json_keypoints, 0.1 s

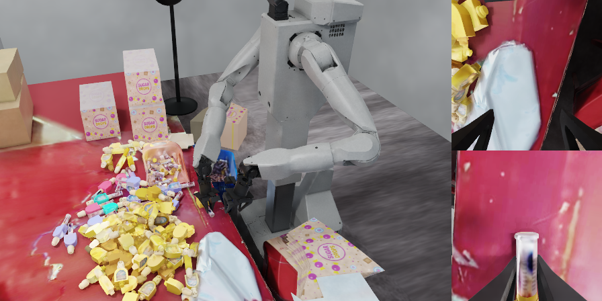R 495 264 19, -5 31 -95, 98 18 1, 20. L 435 431 152, 31 0 -95, -94 -17 -30, 67. Base. Camera 838 1605 1298, -25 -79 -56, -95 30 0
{"right": {"points": [501.1, 227.3, 132.9, 475.0, 260.6, 18.8, 514.4, 268.0, 19.0]}, "left": {"points": [398.5, 430.4, 266.0, 394.3, 423.1, 138.6, 475.9, 437.9, 164.8]}, "base": [0.0, 0.0, 0.000]}

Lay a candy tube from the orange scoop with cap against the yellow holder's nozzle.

{"right": {"points": [500.9, 227.4, 133.2, 468.3, 259.4, 19.1, 520.8, 269.3, 19.3]}, "left": {"points": [398.6, 430.4, 266.2, 394.3, 423.1, 138.7, 476.5, 438.0, 165.1]}}
